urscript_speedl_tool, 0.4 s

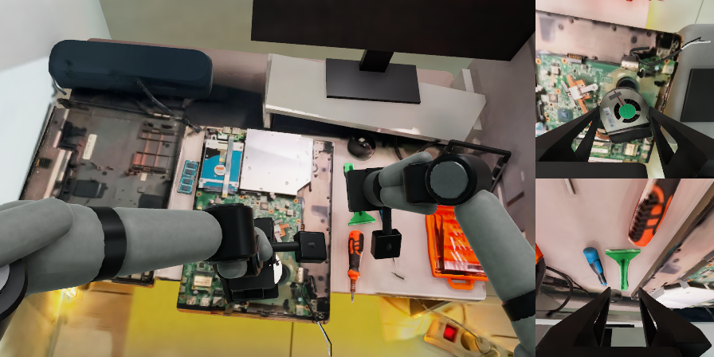R 222 733 343, -5 93 37, -99 0 -12, 43. L 42 741 202, 21 98 1, 6 0 -100, 75. Camera 783, 7 89 44, 100 -7 0

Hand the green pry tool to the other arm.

speedl(in_tool([0.038, -0.002, 0.052, 0.00, 0.00, 0.00]), a=5) # right
rq_move(134) # right
speedl(in_tool([-0.003, -0.002, -0.001, 0.01, 0.00, 0.01]), a=5) # left
rq_move(6) # left
